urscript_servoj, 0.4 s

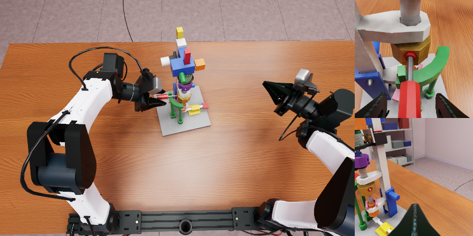R joints -24 92 41 48 -76 0, 381 -247 253, 63 78 -1, 77 -63 -5, 0. L joints -4 113 81 -44 59 72, 390 75 164, 7 -87 -50, -100 -8 1, 44. Camera 58 35 795, 37 -1 -93, -2 -100 1
servoj([-0.4196, 1.6048, 0.7157, 0.8291, -1.3179, 0.0050]) # right
rq_move(255) # right
servoj([-0.0760, 1.9667, 1.4179, -0.7630, 1.0285, 1.2540]) # left
rq_move(131) # left

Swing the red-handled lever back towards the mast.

servoj([-0.4214, 1.5773, 0.7381, 0.8093, -1.3198, -0.0038]) # right
servoj([-0.0761, 1.9747, 1.4377, -0.7756, 1.0262, 1.2519]) # left
